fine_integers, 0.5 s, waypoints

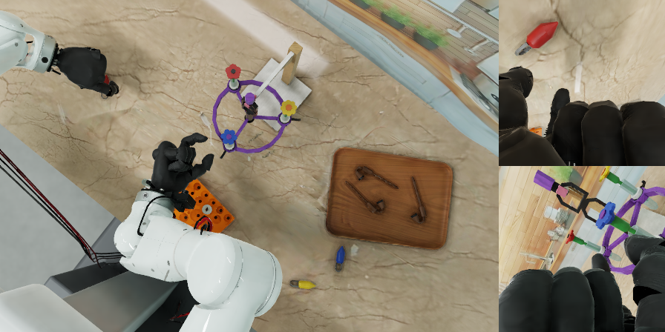R 425 40 186, 82 -50 -28, -52 -85 0, 26, tips -28 -116 187, -10 -154 199, -24 -119 109, -11 -114 98, 0 -120 88. L 401 347 74, -1 -3 -100, 61 -79 2, 30, tips -44 133 200, -34 165 195, -32 128 106, -16 126 95, -5 130 83. Camera 352 -123 1292, 9 6 -99, 61 -79 0
42460,4020,18617,21917,-6195,16496,2593,-2847,-11603,18709,-1019,-15393,19886,-2407,-11906,10852,-1123,-11360,9843,-3,-12028,8833,40058,34727,7370,29479,10090,-244,3030,-4422,13310,20030,-3427,16481,19489,-3210,12807,10559,-1579,12605,9502,-525,13032,8310

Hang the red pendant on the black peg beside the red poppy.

42463,4019,18615,21922,-6193,16488,2821,-2785,-11647,18696,-1018,-15393,19886,-2407,-11907,10852,-1123,-11361,9843,-3,-12029,8833,40600,35991,804,29960,9230,26,3283,-4408,13321,20028,-3417,16466,19484,-3212,12809,10558,-1580,12605,9502,-525,13033,8310
